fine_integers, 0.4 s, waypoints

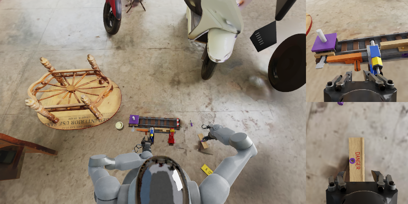R 417 -463 77, 0 0 -100, 30 -95 0, 63. L 439 93 114, 72 7 -69, -6 -99 -16, 26. Camera 46 17 1541, 47 1 -88, 0 -100 -1
41705,-46339,7685,31048,4715,8,6349,43875,9340,11416,-27726,1722,-11848,2633

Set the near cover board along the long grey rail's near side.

43353,-45623,1932,31047,4724,65,6450,43874,9328,11420,-27739,1694,-11870,2543
